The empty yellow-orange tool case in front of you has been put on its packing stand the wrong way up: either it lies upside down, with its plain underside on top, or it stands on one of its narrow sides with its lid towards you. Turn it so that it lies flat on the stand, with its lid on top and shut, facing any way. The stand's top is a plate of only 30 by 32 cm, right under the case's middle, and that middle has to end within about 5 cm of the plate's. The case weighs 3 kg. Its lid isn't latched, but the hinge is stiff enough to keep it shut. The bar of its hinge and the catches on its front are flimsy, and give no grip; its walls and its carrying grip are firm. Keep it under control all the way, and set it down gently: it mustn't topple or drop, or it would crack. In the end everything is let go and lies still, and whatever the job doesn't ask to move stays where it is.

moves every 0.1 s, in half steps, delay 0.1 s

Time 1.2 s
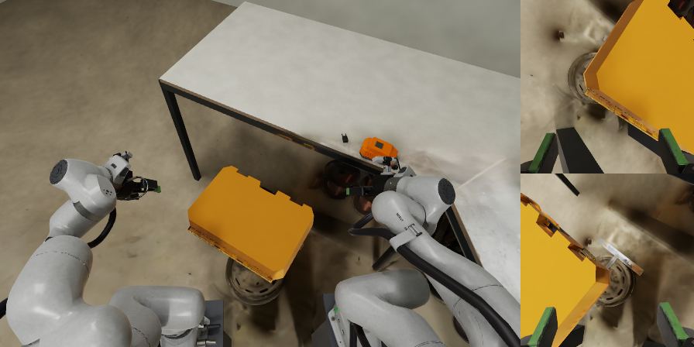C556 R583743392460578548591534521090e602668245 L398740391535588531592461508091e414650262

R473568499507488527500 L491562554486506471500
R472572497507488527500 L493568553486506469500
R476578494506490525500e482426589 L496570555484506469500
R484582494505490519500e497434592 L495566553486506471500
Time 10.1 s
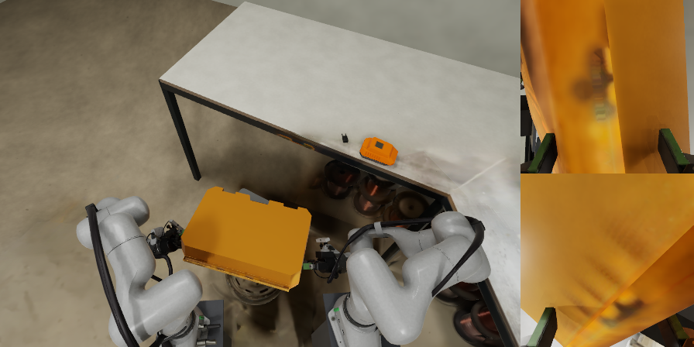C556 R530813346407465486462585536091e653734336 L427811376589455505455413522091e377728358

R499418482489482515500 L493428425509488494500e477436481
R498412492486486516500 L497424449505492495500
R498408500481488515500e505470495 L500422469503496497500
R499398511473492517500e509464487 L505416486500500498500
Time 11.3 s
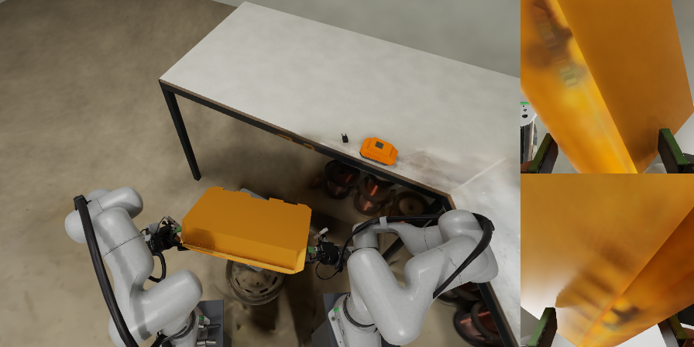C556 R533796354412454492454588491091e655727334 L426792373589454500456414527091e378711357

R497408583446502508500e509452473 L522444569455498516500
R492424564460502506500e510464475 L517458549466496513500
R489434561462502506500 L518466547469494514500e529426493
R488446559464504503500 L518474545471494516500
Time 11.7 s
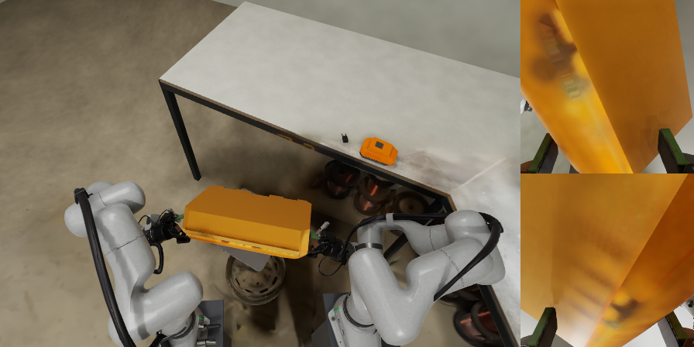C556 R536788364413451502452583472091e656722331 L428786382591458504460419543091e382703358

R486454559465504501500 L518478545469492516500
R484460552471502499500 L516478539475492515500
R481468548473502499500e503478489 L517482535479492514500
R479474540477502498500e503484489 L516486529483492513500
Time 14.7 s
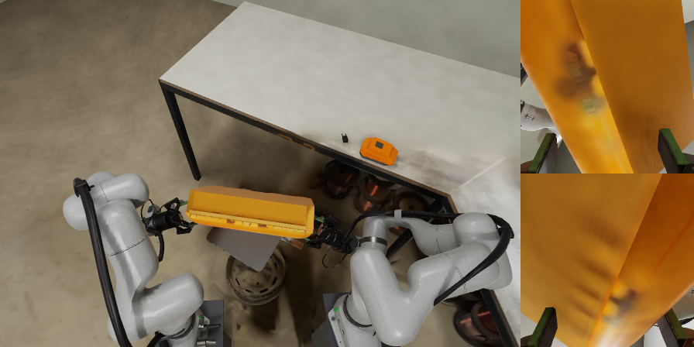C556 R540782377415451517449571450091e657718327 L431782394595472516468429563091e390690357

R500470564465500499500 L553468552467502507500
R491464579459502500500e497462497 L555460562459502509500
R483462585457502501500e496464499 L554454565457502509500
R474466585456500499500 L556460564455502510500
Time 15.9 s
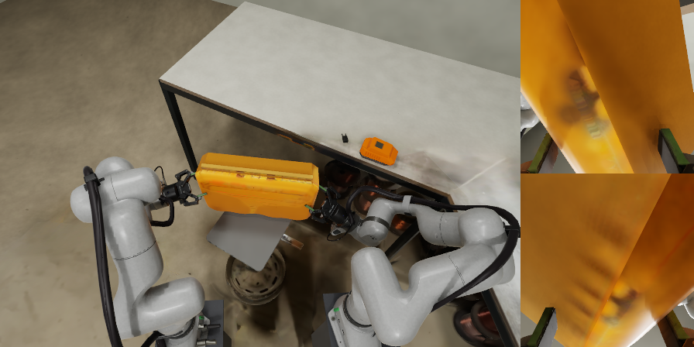C556 R546774410420458542444532424091e656711328 L439775425595491531468466588091e402677354

R458502507484492496500 L551492497484512500500
R471502493488492495500 L534492487490512501500
R484502486490492494500 L517494485492512500500
R511502470492494494500 L485496483492510502500
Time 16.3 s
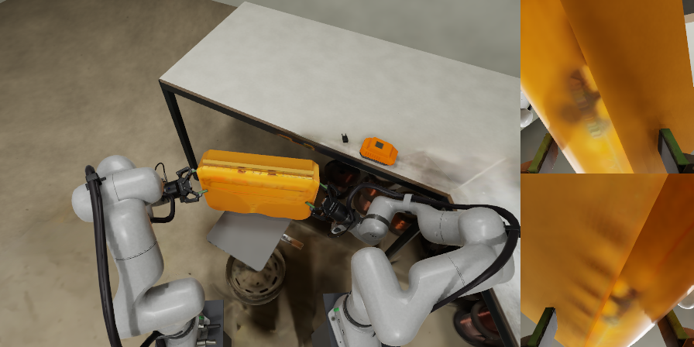C556 R547775412420460544443527422091e656710328 L440775428595493531469471590091e403677354

R537502459492494494500 L455496479492510502500
R537500459494494493500 L456494480494510501500
R561500457493496496500e506458445 L433492488496508499500
R576500460493498496500e507458438 L420490496495506497500
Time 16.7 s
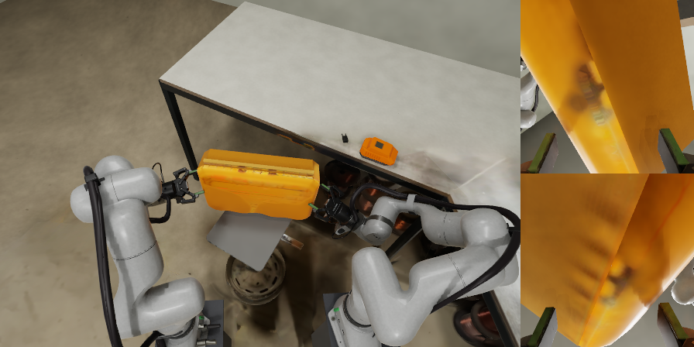C556 R551775410418461542446527421091e656708325 L436775427596495529471471591091e402677354

R571500463493500498500 L427494498495506495500
R559504472507506494500 L442502500509512502500
R543506481518512491500 L459510502521518511500
R529516493528514489500 L473526509533524516500
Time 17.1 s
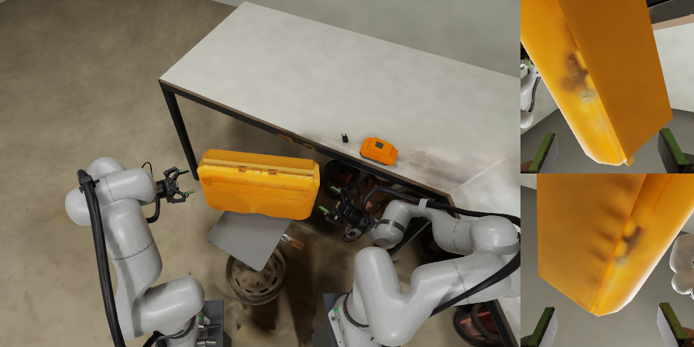C556 R561775407418461543445529422091e658706318 L426775427596496529472469591091e398679354

R526526506536518489500 L479540516540524521500e477552524
R525540518539520490500 L481560523543526522500e477566531
R526550528541522491500 L483578529543524522500
R522558536540522494500 L487590536543524522500
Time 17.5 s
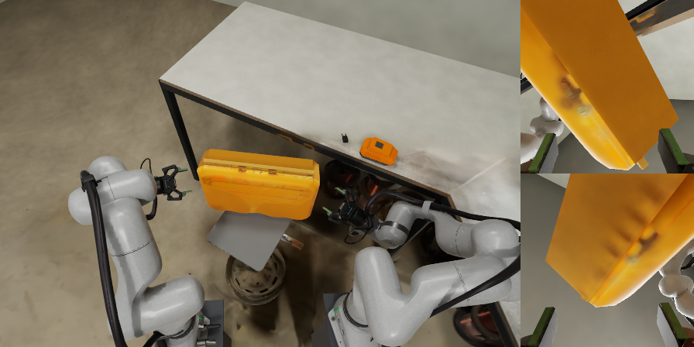C556 R565777407418460542443546432091e659709317 L423780430598502520484450585091e397684357

R517562541540520494500e510616508 L490598540541522522500
R511554536532516496500e504598509 L492582533534520518500
R510554539530516496500 L494582534531518517500
R510554541530518496500 L495584536532518519500
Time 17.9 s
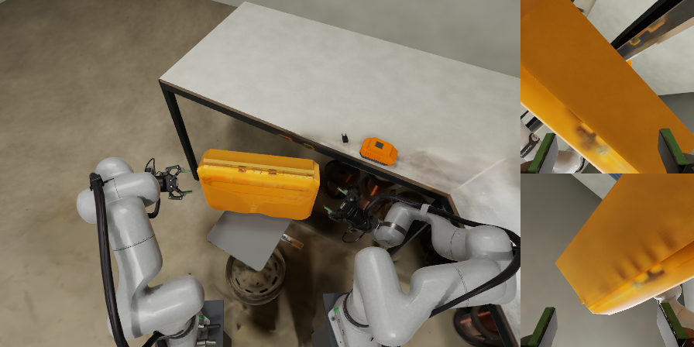C556 R568784412420456541440559446091e660721318 L422792436599509513496434575091e395695362

R509550537528516497500 L496580532529518517500
R508554539530516496500 L501586535530518519500
R507556542531516494500e481570546 L503592536532520519500
R506554540530516494500e478558551 L505586534529518517500
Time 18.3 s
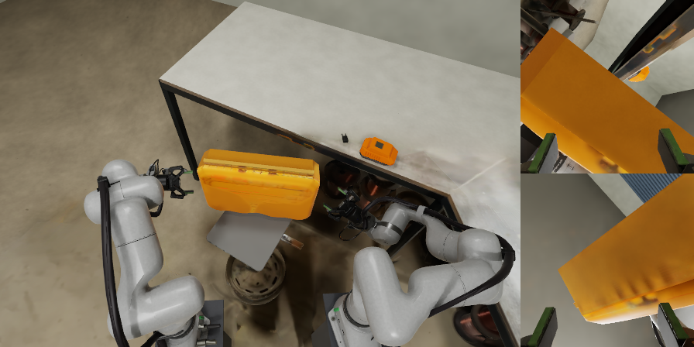C556 R570791417421453540439567459091e659732320 L422803441598516510506423564091e395704365

R504556540530516494500 L505590536530520519500
R503558545531516494500 L505594536532520521500
R507550542528516495500e469550556 L504584532528518520500
R507554542531518494500e464552559 L507586533530518521500
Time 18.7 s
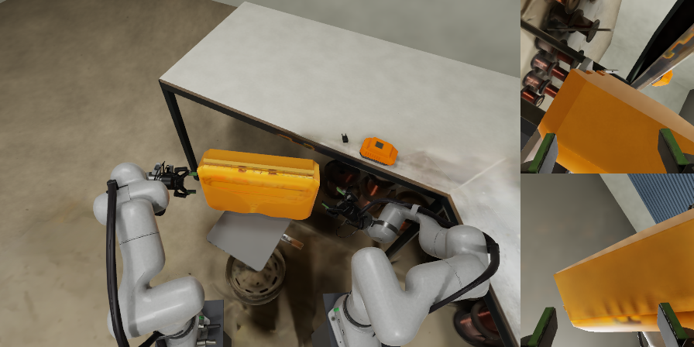C556 R570798422422450538439574472091e656739327 L423814447597523507517416551091e396714368

R505554542533518493500 L507586533532518521500
R505544542528518495500 L507572527527518518500
R505538542526518495500e463536555 L508566525527518518500
R505534536526518495500e462528553 L505560521527516516500
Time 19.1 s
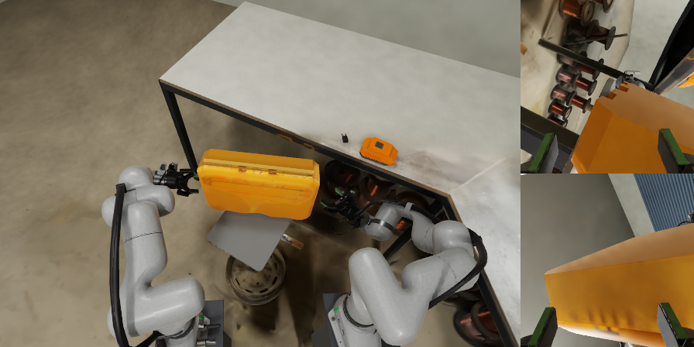C556 R570804426422447534441579487091e652746334 L424825452595531505527411537091e398723369

R505532534524518496500 L504554517525514516500
R504526532519516495500 L503544514520512513500
R504520530520516497500e468514545 L504538509520512513500
R507516527520516497500e468510543 L506532507518512514500
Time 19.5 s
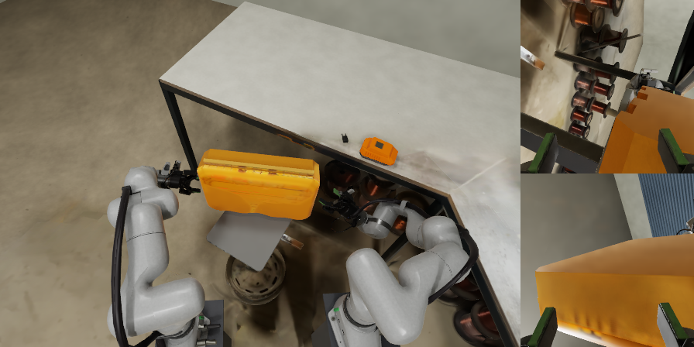C556 R569808428422446532442582498091e648749339 L425831455593536505534409524091e400728370

R505516526520516497500 L505530505518512514500
R501516527517514496500 L507528502518512514500e502506500
R503512526516514498500 L504526501516512512500
R504512522518516497500e473508532 L506520499518512512500
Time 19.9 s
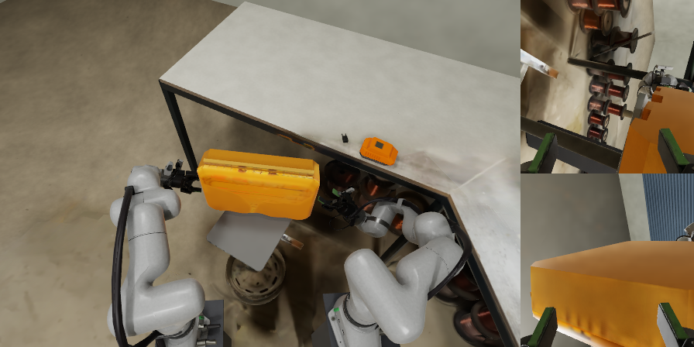C556 R569810430422445530444583508091e644750344 L427835457591542505541410514091e401729370

R501510520522518496500e472508534 L503514497522512513500
R501510518518516497500 L501510496515510511500
R501506518512512497500 L502504491508508508500
R504502517506510499500 L503500487503506505500
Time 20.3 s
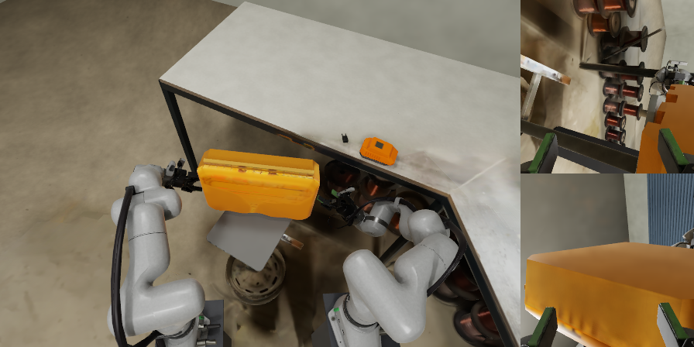C556 R568811431423443528446582517091e642752347 L427837458589545505545411504091e402729370

R508502516502510500500 L501498487
R510502514502510501500 L500498485
R510502514502510501500 L500496485
R507502511502508500500 L501496487
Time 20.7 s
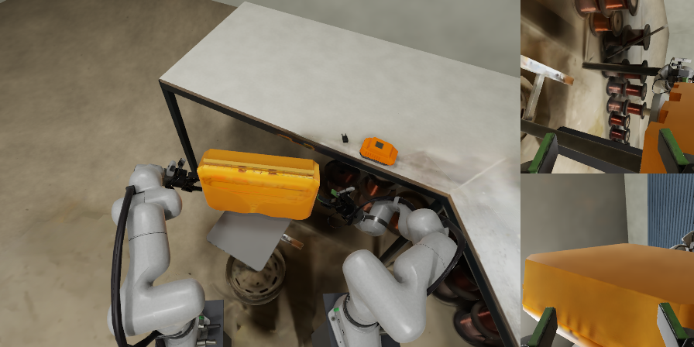C556 R569811432423443529446582519091e641752348 L427838458588546505546411502091e402729370

R502502508 L502494491
R499500504 L500496494
L501498496
hold
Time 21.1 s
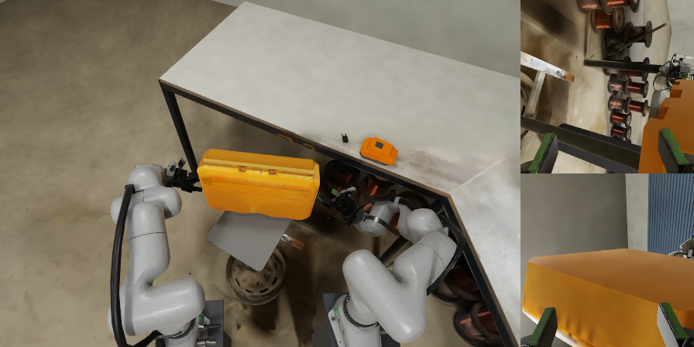C556 R569811433424443531447582522091e641752348 L427837457588547503547412502091e402727370

hold
hold
hold
hold
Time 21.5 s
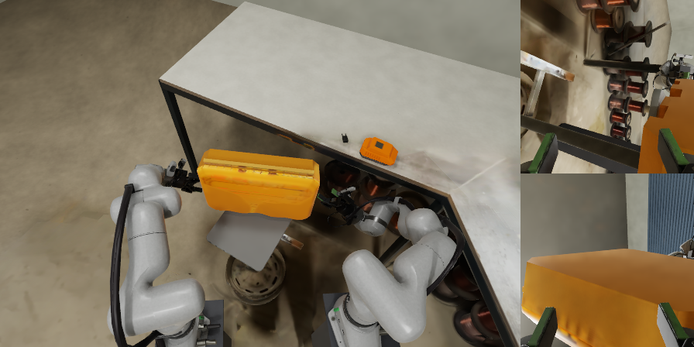C556 R569811433424443531447582522091e640752348 L428837456588547503547412502091e403726371

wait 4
R486512516498496500500 L526512506500498500500
R471524532 L553524507500496500500
R457534548498494500500 L578536507500494500500
R460532545e434534550 L569532503
R442526531 L575524493
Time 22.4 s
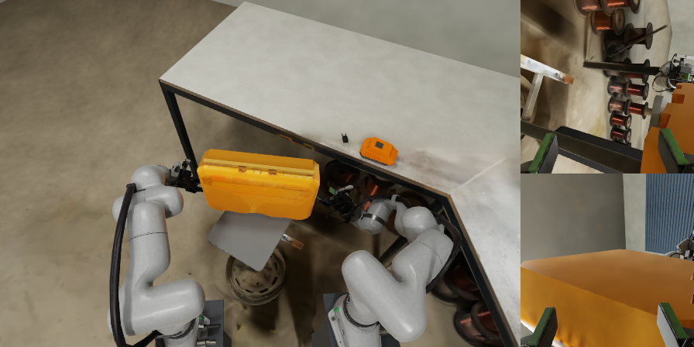C556 R566813436423444530448583521091e637753351 L434839457588547504547412502091e405726371

R427518515 L575512485
R448510505 L554504486
R466510494 L537498482
R482510488 L517492479
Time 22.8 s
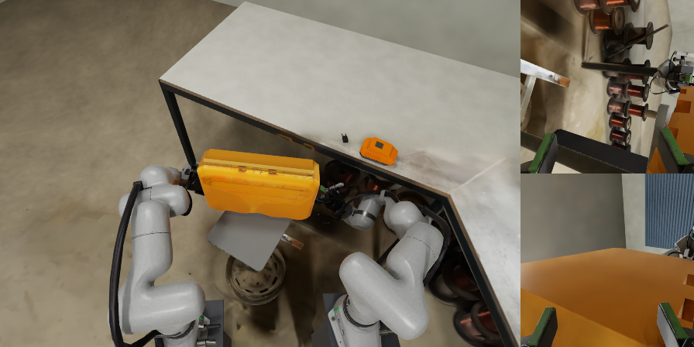C556 R556815439422444527447583519091e630754357 L445843455588547504547412502091e409725372

R491506482e500496502 L506488474
R489500474e504488501 L504484468
R486496469 L506484457
R480490464 L508482452
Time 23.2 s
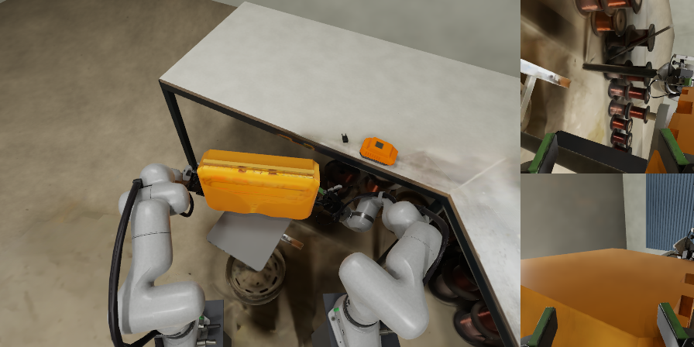C556 R554816437423443529447582520091e630754358 L445843454587549506549413503091e410722372

R481488459 L508484444
R478488448 L507486438
R476490438498494500500 L503490431
R474490430498492500500 L500492428
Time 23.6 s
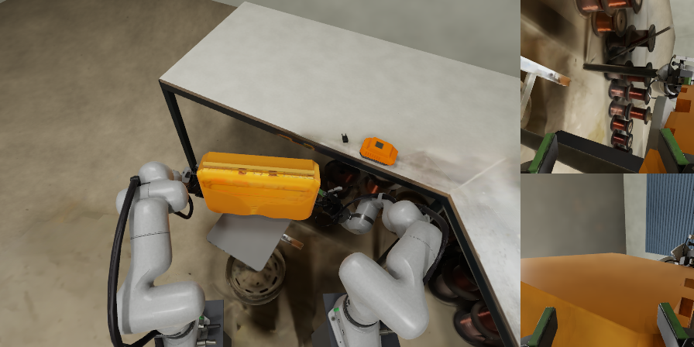C556 R554816435424443530448582522091e631753358 L445841450587549507549413503091e410717372

R472492425499492502500 L499496426
R471492421499492502500 L497498422
R471492419499492502500 L494500421e485462491
R470492415499490502500 L494502421497500497500e485464489
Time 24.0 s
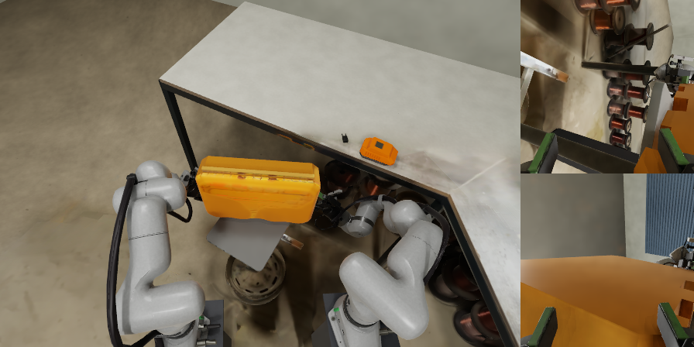C556 R553816431424443531448582522091e632751357 L444840445587548507548412503091e409713371

R467492413498490500500 L492502421
R467494411498488500500 L492504420
R467494411500488500500e527486478 L492504421
R467494411500488500500e527490478 L492506420
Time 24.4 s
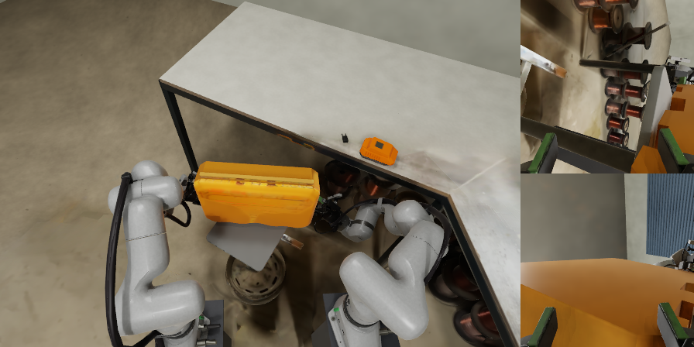C556 R552815426424443532447582522091e634750356 L443840439588547508547412504091e407709370

R467496411500488500500 L491506418
R465496412500488500500 L494508411
R465496412500488498500 L493508403500506498500
R465496412500488498500 L494508398500506498500
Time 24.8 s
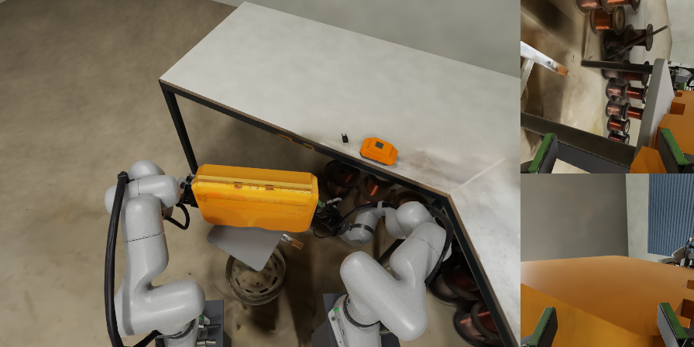C556 R551815420425442531446581522091e636749354 L441839436587548510548412505091e406707369

R466496410500488498500 L497508391497508497500
R500500500500500500500 L500500500500500500500
R500500500 L500500500
L503500505
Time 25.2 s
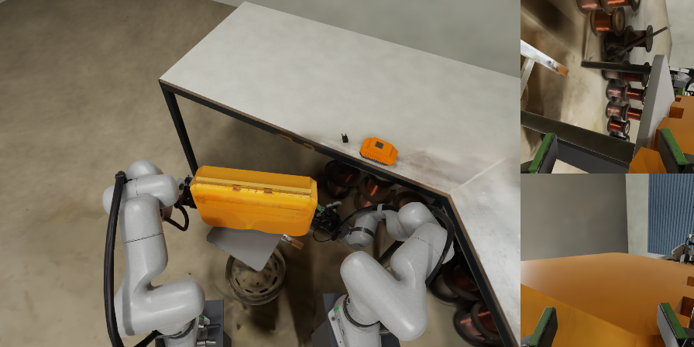C556 R550816416425442532447582522091e637749353 L441839435587548511548412505091e406706369

L501502506
R496498499 L499502504
R496498499e499500502 L499502504
R496498499e499500502 L499502504
R494498500498492500500 L502514491498506499500
R494500500498486500500 L505524478498510499500
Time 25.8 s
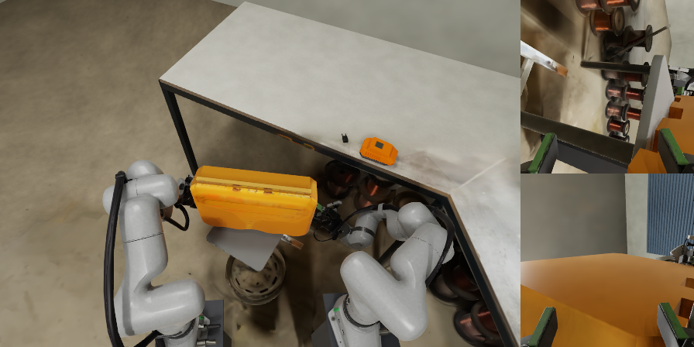C556 R551816417425443532447582522091e637749353 L441839435587548511548412505091e406706369

R489496490498488500500 L507522469498510499500
R485494483500490500500 L508518461497508497500
R483490473500492500500 L508516450497508497500
R481488468500494500500e511492493 L509514440497508497500
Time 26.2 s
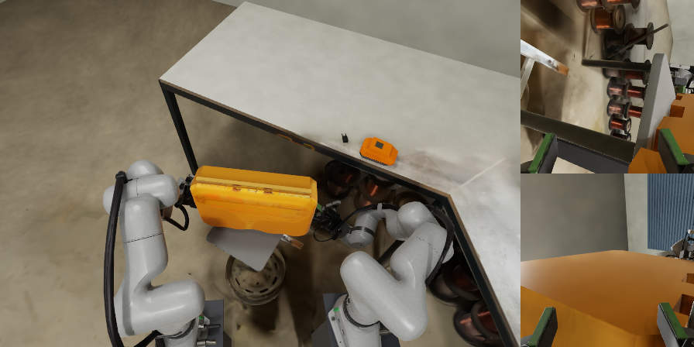C556 R550816416424443530446582520091e637749354 L441839435587548510548412504091e406706369

R479488458500494500500e513492488 L506514428497506497500
R476488448500494500500 L506514418497506497500
R474488439502492501500 L503514406497506497500
R472488431502492501500 L500514397497506497500
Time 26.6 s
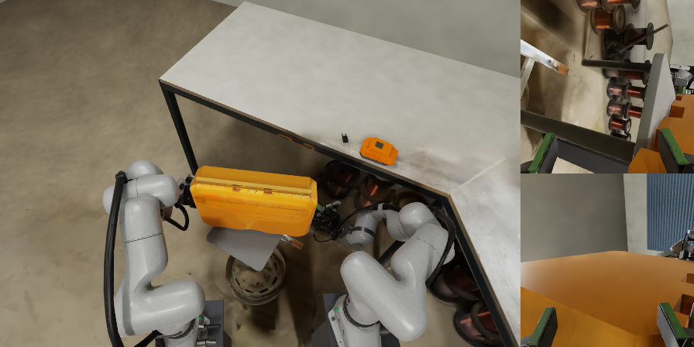C556 R550816415424443531446582519091e638749353 L441839435587548510548412504091e406706369

R471490427502492500500 L500512388497508497500
R500500500500500500500 L500500500500500500500
R500500500
L506500515
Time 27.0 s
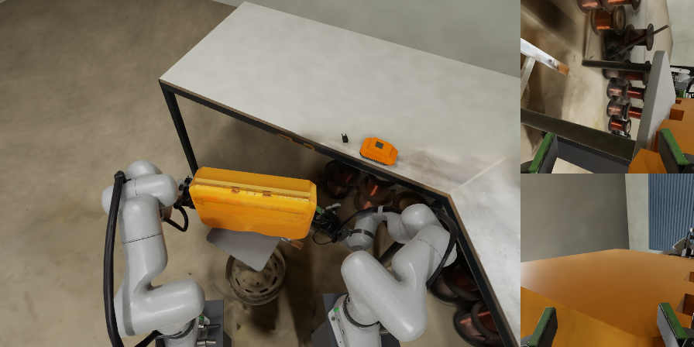C556 R549815413424442531446582520091e639749351 L440839434587548510548412504091e405705369

L503500514
L501502512
L499502511
L496504509
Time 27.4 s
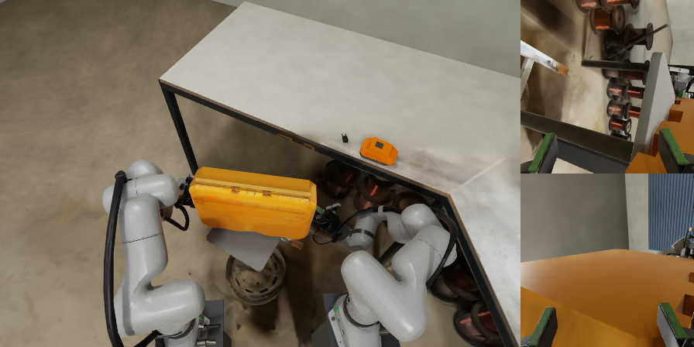C556 R549815413424442531446582520091e639749351 L441838434587548510548412503091e406705369

L496504507
L500506500498506499500
R499498502503498497500 L504510491495512497500
R492498494 L503510489495512495500
R483498484 L503508487495508495500
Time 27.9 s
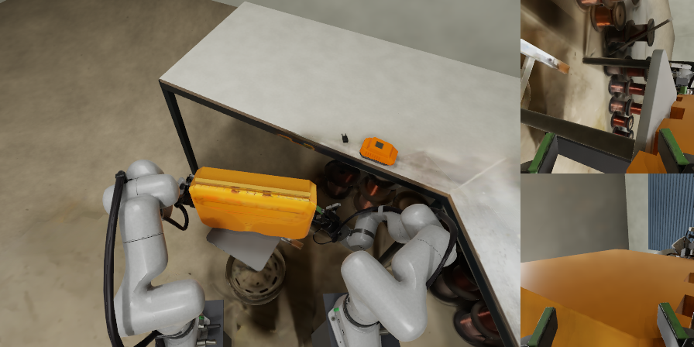C556 R549815413424442530446582520091e639749352 L441839434587549507549413501091e406705369

R477500473 L501506489495502495500
R471500466 L498502486495502497500
R465500461501502498500 L498502484495504497500
R457500453500504498500 L497502482495506497500
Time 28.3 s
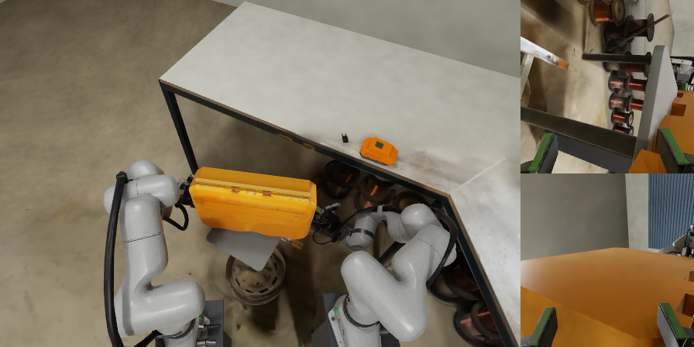C556 R549815412424442530446582520091e639749352 L442839434587548506548412501091e406706369

R457500445500506498500 L497502480495508497500
R457500439500506500500 L496502476495510495500
R460498434498508500500e517500479 L494502470493512496500
R464498431498508500500e517502479 L493504465493512496500
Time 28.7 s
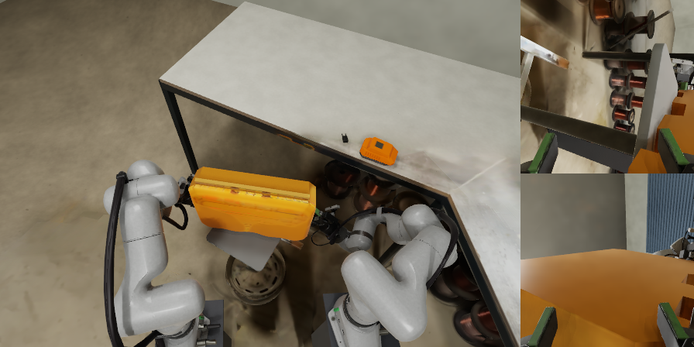C556 R547815410425443532448582523091e640749351 L442839433587548504548413499091e406707369

R463498429498506500500 L487506456493512498500
R461498428 L483506451493510498500
R456498427500502500500 L479508443493508498500
R454498425 L475508436495508497500
